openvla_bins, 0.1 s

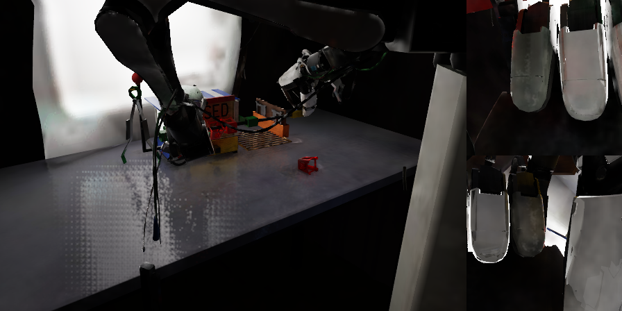R 197 -128 1095, -17 89 43, 46 46 -76, 14, tips 41 90 66, 42 50 71, 27 74 5, 41 73 -7, 56 69 -19. L -105 -64 940, 42 29 86, -23 -88 41, 30, tips 34 -101 74, 36 -45 77, 19 -74 13, 33 -75 -2, 47 -74 -14. Camera 412, 0 -92 -38

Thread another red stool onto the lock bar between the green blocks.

128 128 128 128 128 128 0 128 128 128 128 128 128 128 128 128 128 128 128 128 128 128 130 127 129 128 128 128 0 128 128 128 128 128 128 128 128 128 128 128 128 128 128 128
